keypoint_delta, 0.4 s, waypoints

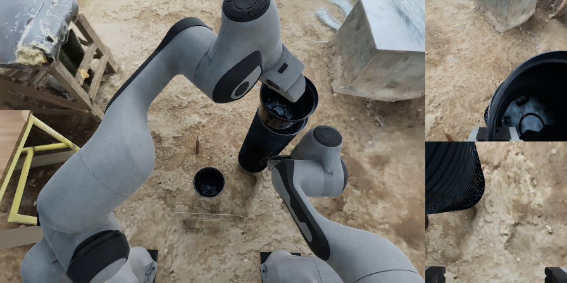R 276 784 250, 0 100 0, 100 0 -1, 78. L 135 465 390, 32 91 25, 70 -5 -72, 3. Camera 1104, -2 91 42, 100 2 0

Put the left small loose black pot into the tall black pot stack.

R500500500496500500505500500 L515548519501499499507499492
